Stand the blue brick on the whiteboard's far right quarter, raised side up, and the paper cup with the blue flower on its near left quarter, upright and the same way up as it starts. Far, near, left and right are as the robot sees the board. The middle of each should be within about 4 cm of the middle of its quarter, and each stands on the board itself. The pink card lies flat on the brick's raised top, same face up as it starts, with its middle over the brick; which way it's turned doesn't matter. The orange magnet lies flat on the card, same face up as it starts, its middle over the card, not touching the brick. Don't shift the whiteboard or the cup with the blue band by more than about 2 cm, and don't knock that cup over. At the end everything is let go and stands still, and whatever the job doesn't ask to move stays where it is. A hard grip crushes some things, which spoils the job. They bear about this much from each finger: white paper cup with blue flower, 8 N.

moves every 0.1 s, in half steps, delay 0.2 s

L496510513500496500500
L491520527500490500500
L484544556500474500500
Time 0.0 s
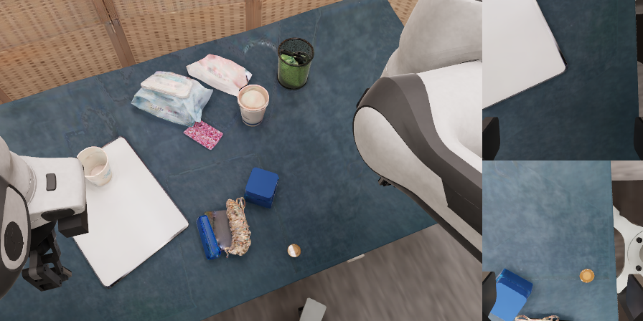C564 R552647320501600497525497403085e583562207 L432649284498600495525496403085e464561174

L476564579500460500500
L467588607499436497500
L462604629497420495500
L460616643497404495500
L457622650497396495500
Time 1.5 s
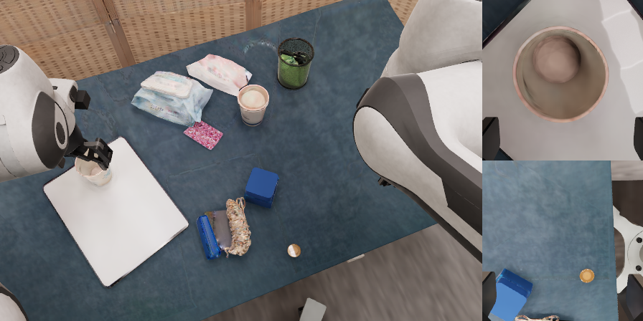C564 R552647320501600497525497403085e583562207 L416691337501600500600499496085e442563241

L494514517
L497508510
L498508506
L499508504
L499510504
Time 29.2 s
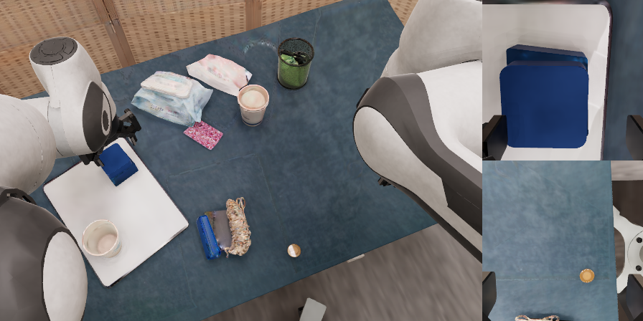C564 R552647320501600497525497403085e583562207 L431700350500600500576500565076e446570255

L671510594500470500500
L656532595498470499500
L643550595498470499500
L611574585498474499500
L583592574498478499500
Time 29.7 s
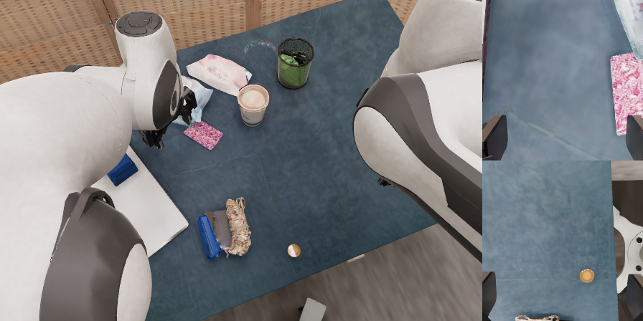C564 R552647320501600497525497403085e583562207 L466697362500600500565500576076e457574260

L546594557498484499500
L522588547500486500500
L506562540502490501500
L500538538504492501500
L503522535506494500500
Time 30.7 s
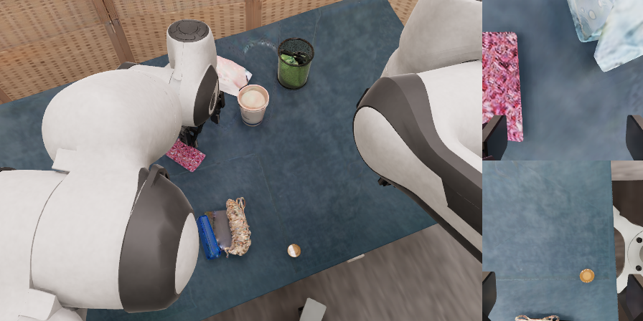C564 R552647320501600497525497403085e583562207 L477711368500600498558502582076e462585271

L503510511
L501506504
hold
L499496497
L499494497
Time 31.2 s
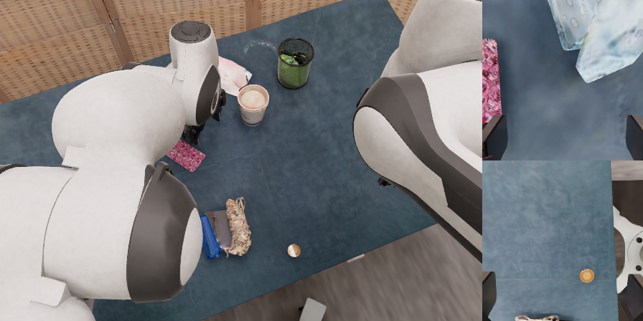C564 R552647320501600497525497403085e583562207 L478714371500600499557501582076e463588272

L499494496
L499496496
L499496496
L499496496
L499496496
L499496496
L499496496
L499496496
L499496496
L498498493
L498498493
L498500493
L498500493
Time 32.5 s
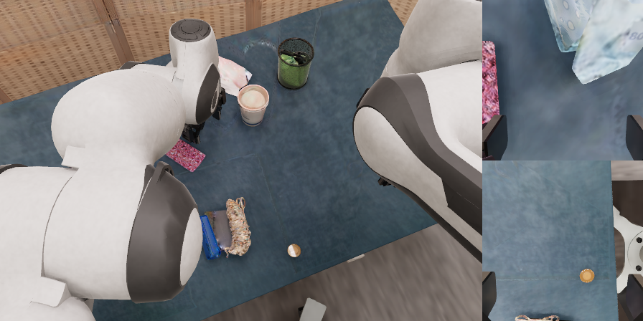C564 R552647320501600497525497403085e583562207 L477713372500600500557500582076e463587272

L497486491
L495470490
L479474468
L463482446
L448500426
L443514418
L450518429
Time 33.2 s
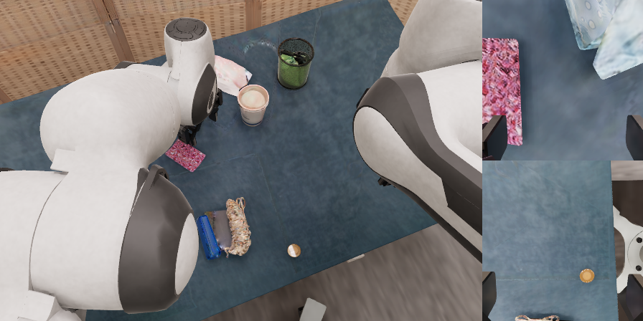C564 R552647320501600497525497403085e583562207 L474710366499600498556502583076e462583269

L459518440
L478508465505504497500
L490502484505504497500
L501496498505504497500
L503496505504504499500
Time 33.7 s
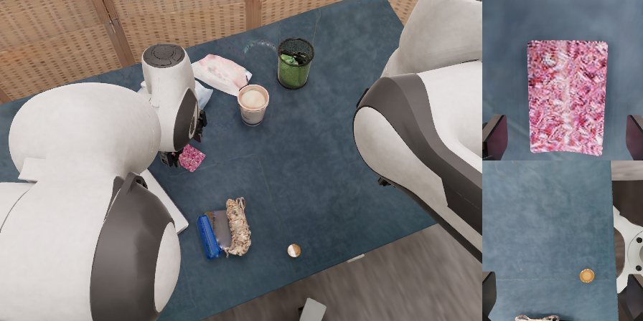C564 R552647320501600497525497403085e583562207 L466713355499600497556503583076e459579265

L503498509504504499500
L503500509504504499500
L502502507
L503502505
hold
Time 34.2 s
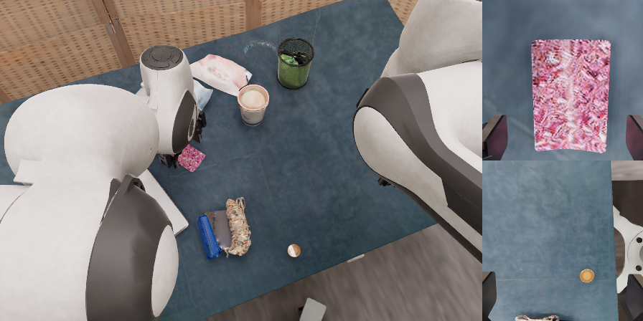C564 R552647320501600497525497403085e583562207 L466713356499600499557501582076e459578264

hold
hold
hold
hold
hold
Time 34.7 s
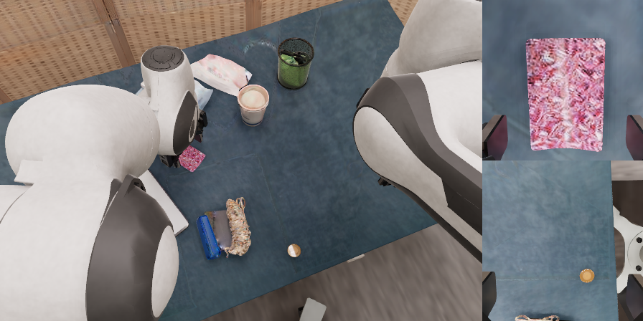C564 R552647320501600497525497403085e583562207 L467713356500600499558501582076e459578264

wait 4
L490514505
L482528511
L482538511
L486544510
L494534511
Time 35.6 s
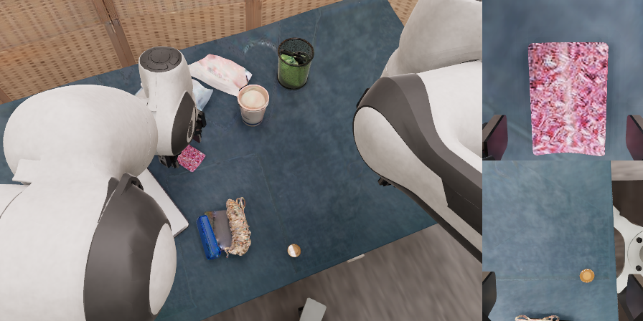C564 R552647320501600497525497403085e583562207 L466714356500600499558501582076e459578265

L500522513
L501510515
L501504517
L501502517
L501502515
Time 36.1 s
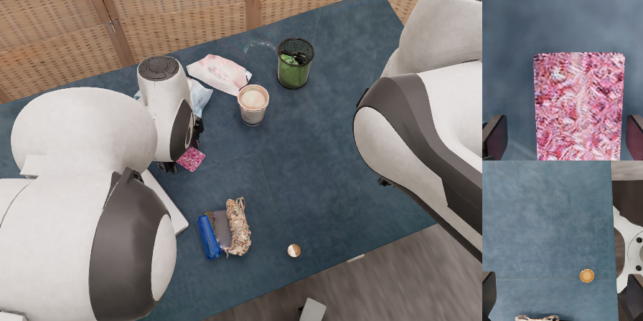C564 R552647320501600497525497403085e583562207 L464719355500600499558501582076e458581267

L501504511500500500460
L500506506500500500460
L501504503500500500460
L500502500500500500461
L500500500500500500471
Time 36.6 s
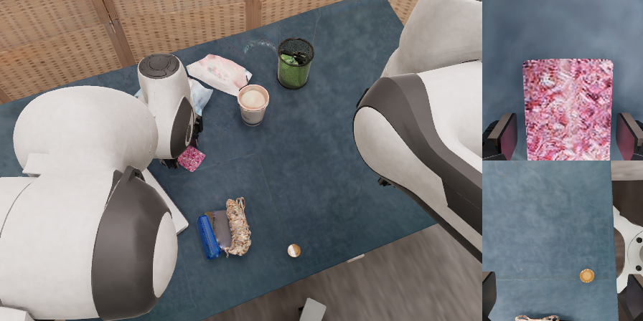C564 R552647320501600497525497403085e583562207 L464719357500600500558500582054e458581267

L501500498500500500474
L501500498500500500474
L501500498500500500474
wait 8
L499482497
L499466497
L485428493500506500490
L470392490500510500490
L428370474498516499490
L393362461498522499490
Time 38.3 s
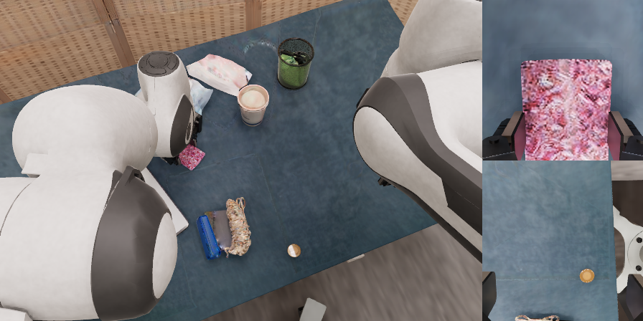C564 R552647320501600497525497403085e583562207 L464716358500600501559499581051e458580266

L359382443496524499490
L341406433496526499490
L347442429496524499490
L362468432497522497490
L403506443497518497490
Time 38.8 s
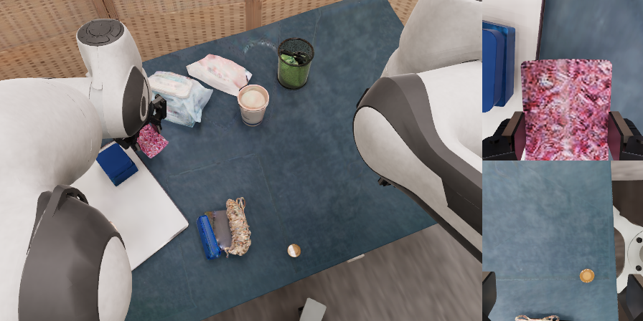C564 R552647320501600497525497403085e583562207 L439695355498600501571500570051e451571256

L437532454497514497490
L475542469497508497490
L497544484
L504534493
L505524497
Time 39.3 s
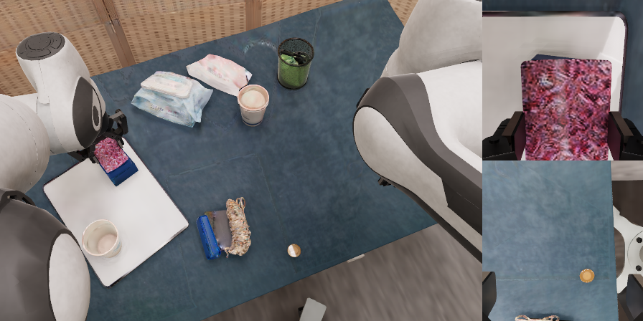C564 R552647320501600497525497403085e583562207 L424699348499600498577502563051e446569254

L504514499
L504508499
L504502499
L504500499
L504498499
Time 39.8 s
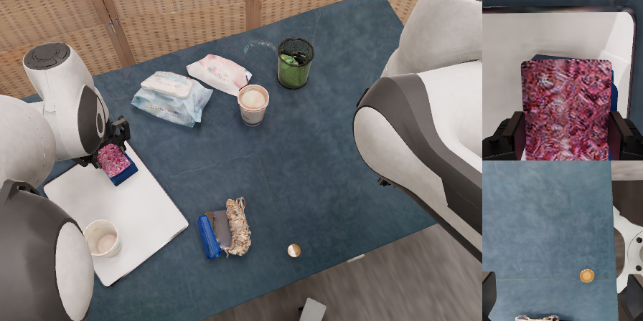C564 R552647320501600497525497403085e583562207 L424703348499600498578502563051e445571256

L504498499
L504498499
L504500499
L503500497
L501500496
L499498496
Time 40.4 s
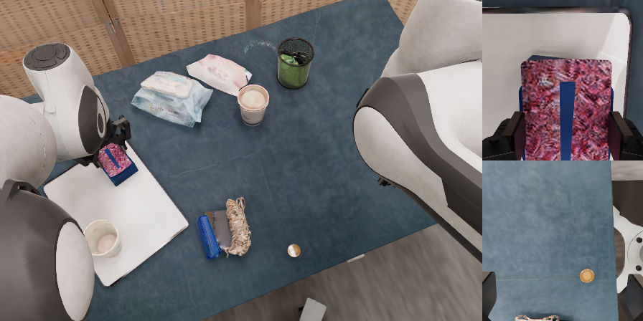C564 R552647320501600497525497403085e583562207 L425703348499600499577501563051e445571256

L497496497
L499496497
L499496497
L501496498
L501496498
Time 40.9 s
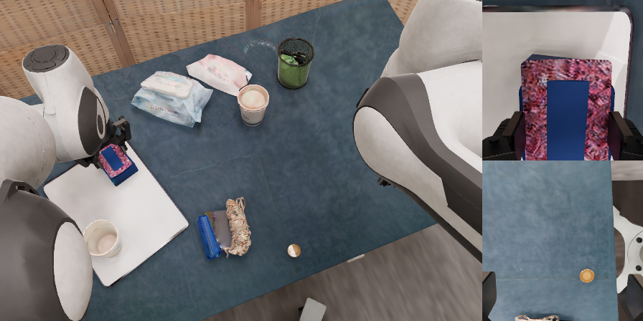C564 R552647320501600497525497403085e583562207 L425703348500600499577501563051e445571256

L501496498
hold
hold
hold
hold
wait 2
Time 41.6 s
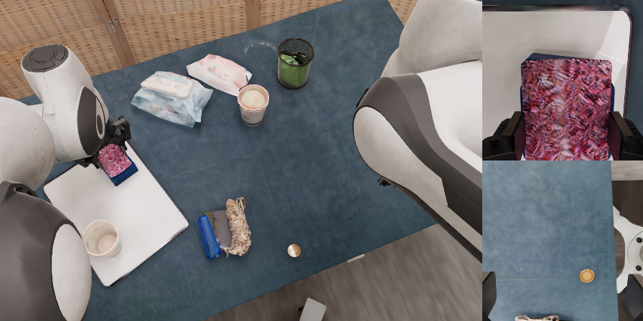C564 R552647320501600497525497403085e583562207 L425703348500600499577500563051e445571255

R516500501500504500500 L500500500500500500521
R531500502500506500500 L500500500500500500521
R568500505502520501500 L500500500500500500521
R599500505503530499500 L500498500500500500514
R627498506504544499500 L500498500500500500506
R637498505504552499500
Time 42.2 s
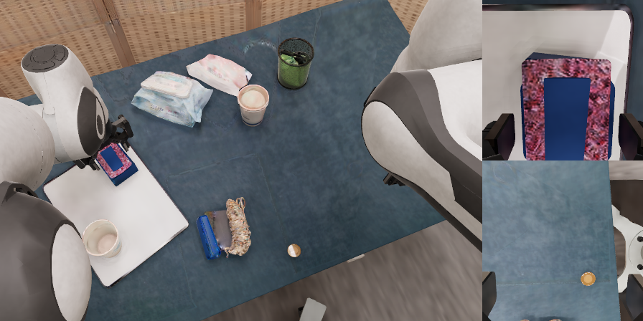C564 R558647321500600497519497402085e582562206 L425703348500600499577500563072e445570255

R628498502505548497500 L500480500
R613498501505542497500 L502462501500502500500
R586498501505530497500 L528430492500508500480
R566498503505522497500 L552402483498512499480
R539498504503514497500 L602402464496518499483
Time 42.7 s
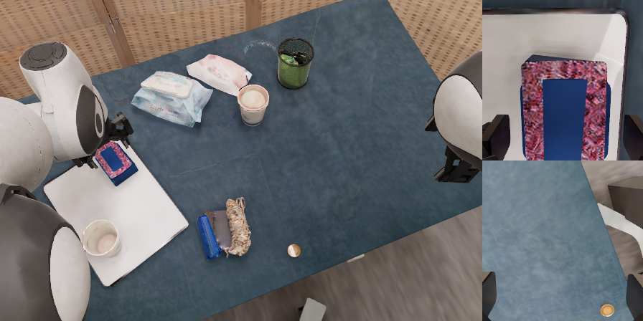C564 R581647321499600498492498400085e578563204 L425700349500600501578500563070e446569252

R521498507503508497500 L643412450496524501492
R510498508503504497500 L671442434497530503500
R508498507503504497500 L680468424497532503500
R508498507503504497500 L677486415496532505500
R508498507503504497500 L669492414496534505500
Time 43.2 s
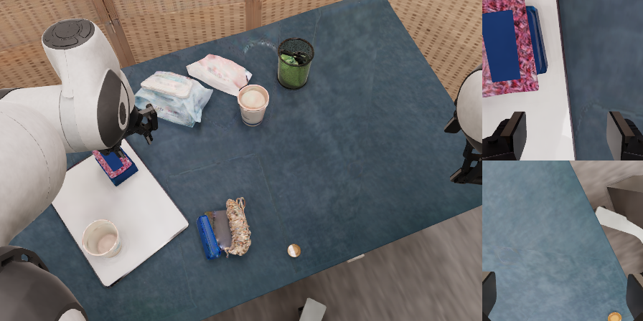C564 R585647321499600498487498401085e577563204 L447686344502600502586498551052e451562242

R506498508 L661494414498534506500
R504498506 L658492415500536506500
R503498505 L655492412503536505500
L655490412503536505500
L653496407503536503500
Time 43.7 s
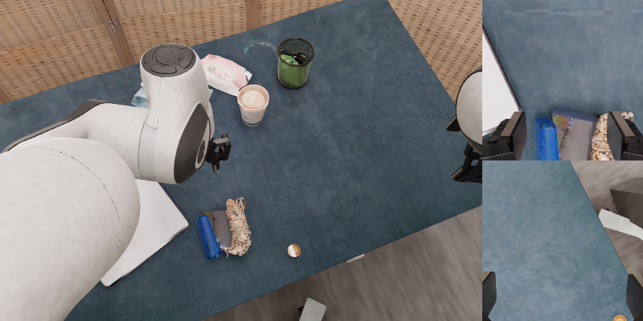C564 R586647322500600499485499401085e577563204 L484684327502600498597499525052e459558231

L653502407503534503500
L649520404503532503500
L646536402504530501500
L625572413504526501500
L606600425504524501500
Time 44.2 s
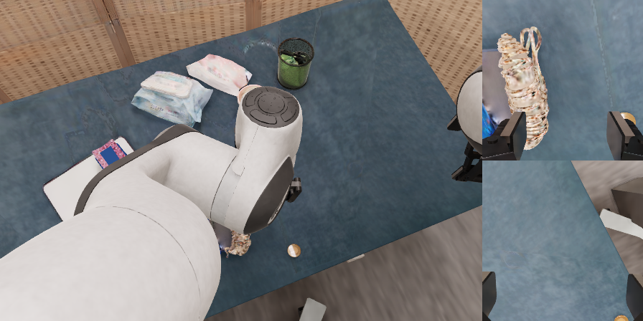C564 R586647322500600500485500401085e577563204 L514686308501600499600499500052e464557226

L569620455501518503500
L545632479499514502500
L523616499497508501500
L515598511498504499500
L512564514
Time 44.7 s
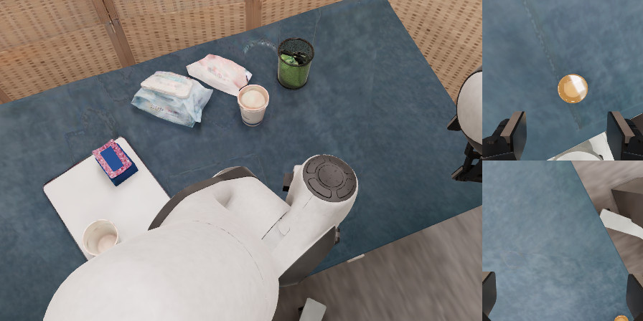C564 R586647322500600500485500401085e577563204 L526701297500600500599500486052e469560232

L515536518
L517516518
L519506519
L518504516
L516506516
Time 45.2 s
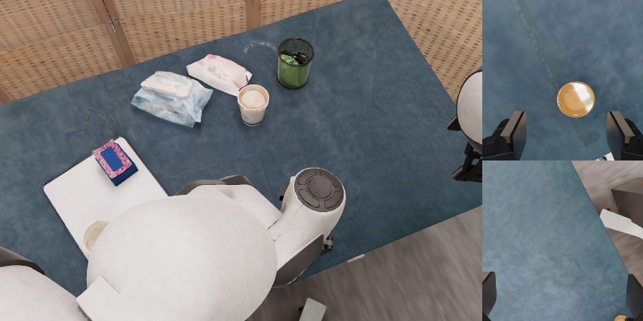C564 R586647322500600500485500401085e577563204 L526710296501600499599499484052e472564241

L513508513
L510510508
L505508504
L499506502
L498500499
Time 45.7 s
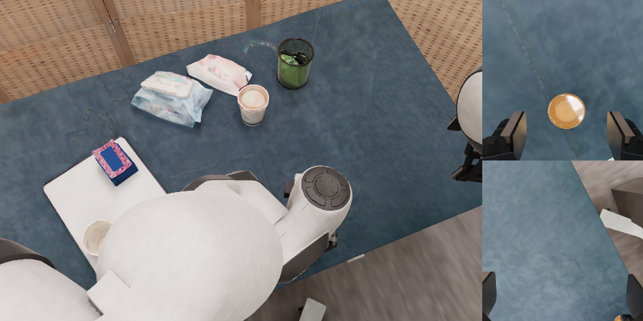C564 R586647322500600500485500401085e577563204 L528711298500600500599500485052e473564242

L496498499
L498496499
L498496499
L498496499
L497496497
L497496497
L497496497
L497496497
L497496497
L497496497
L497496497
L497496497
L497498497
L497498497
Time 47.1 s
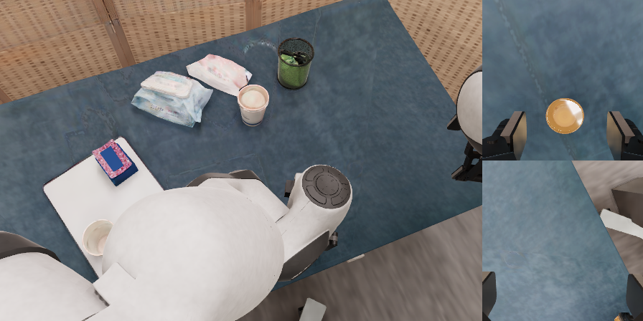C564 R586647322500600500485500401085e577563204 L528711299500600500599500485052e473565243

L497500495
L497500495
hold
hold
hold
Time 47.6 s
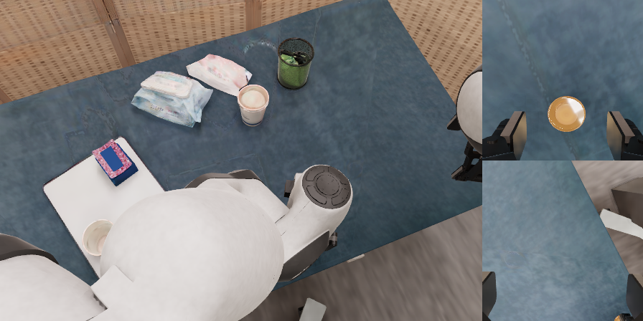C564 R586647322500600500485500401085e577563204 L528711298500600500599500485052e473565242

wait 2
L501516498
L498530493
L500540494
L503546497
L508540502
L511532506
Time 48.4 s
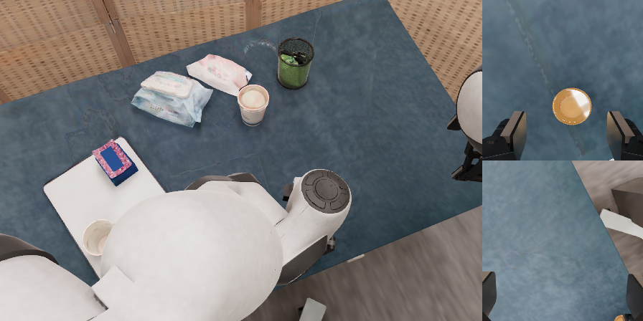C564 R586647322500600500485500401085e577563204 L527713296499600499599501484052e473565243

L510524508
L511518510
L510514509
L508510507
L506506506500500500460
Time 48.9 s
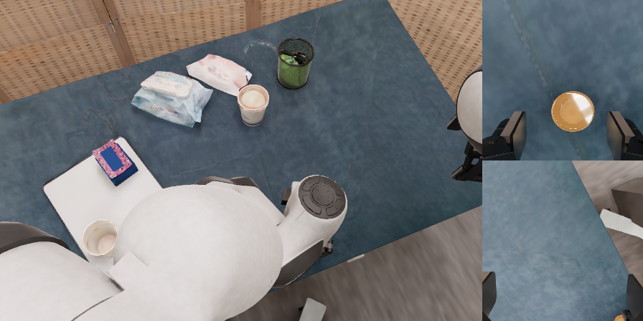C564 R586647322500600500485500401085e577563204 L527717296500600500599500485052e474566245

L506502506500500500460
L504498506500500500460
L501498503500500500465
L497498501500500500474
L496500499499500502478
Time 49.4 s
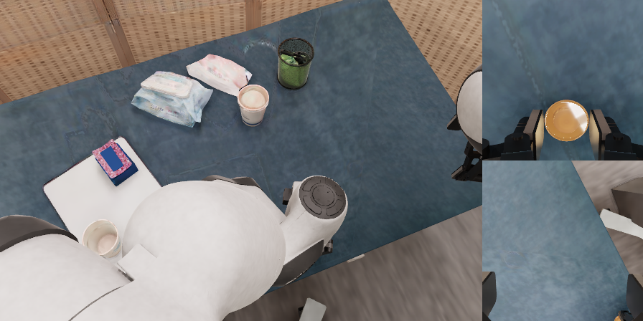C564 R586647322500600500485500401085e577563204 L528717297500600500599500485027e475567246

L496500499499500502478
L497500497499500502478
hold
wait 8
L498480499
L498462499500502500490
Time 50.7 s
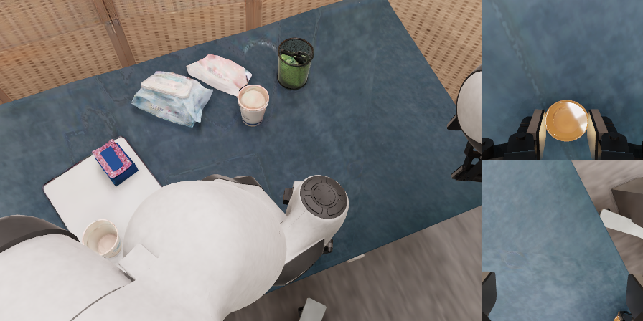C564 R586647322500600500485500401085e577563204 L528717297500600500599500485027e475567246

L497420503501506498490
L499380510501510496490
L477354543501516496490
L453344573503520497490
L423370607503524497490
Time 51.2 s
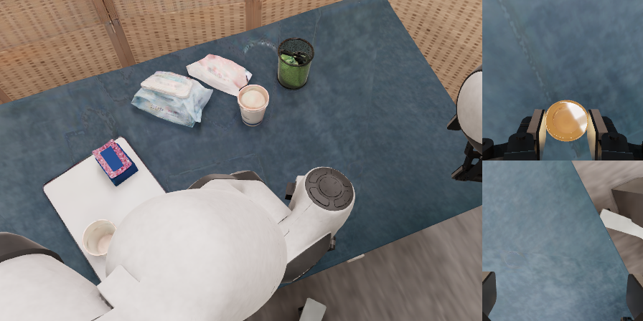C564 R586647322500600500485500401085e577563204 L528707299498600499598501482027e472564240

L404400626501528496490
L389440632497530495490
L382470634496532494490
L379492627496534494490
L376508621496534492490
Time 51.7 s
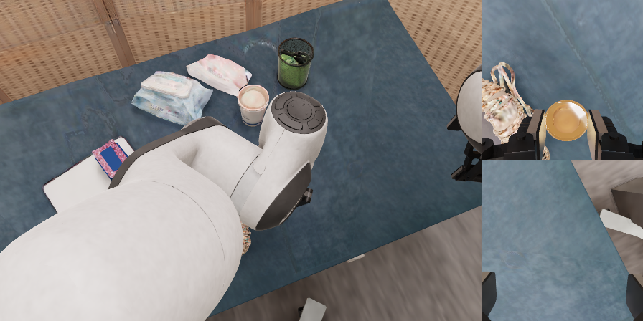C564 R586647322500600500485500401085e577563204 L509687320497600501595503468027e464559234

L371516611496536492490
L363518604498536493490
L354516591497538495490
L347514582497536495490
L342512566497536495490
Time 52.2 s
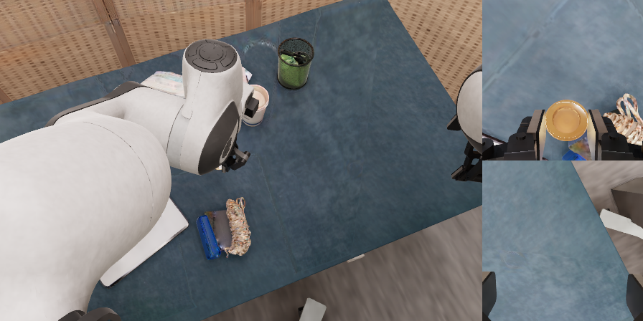C564 R586647322500600500485500401085e577563204 L481688339497600500586502450027e458562242

L336510556500536494490
L333510540500534494490
L331510529500532494490
L345512517500526494490
L358514510500524494490
